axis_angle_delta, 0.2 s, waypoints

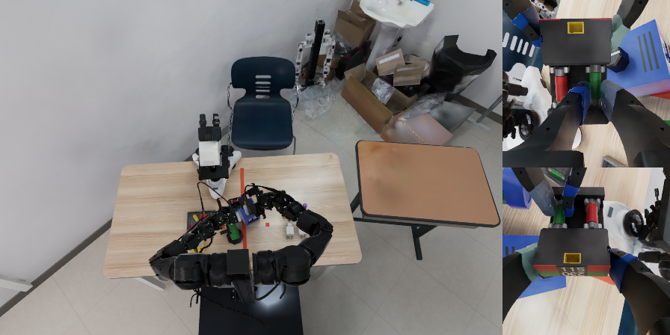R 348 -5 171, 27 74 -62, 72 28 64, 54. L 327 32 154, 63 -61 -47, -73 -26 -63, 9. Camera -182 -38 1380, 51 0 -86, -4 -100 -2

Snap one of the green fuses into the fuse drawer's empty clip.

right position: -0.3 0.4 0.2; rotation: 0.68 0.41 0.61 1.6; gripper: 1.3
left position: -0.3 0.8 0.3; rotation: 0.17 0.29 0.94 1.5; gripper: 0.0
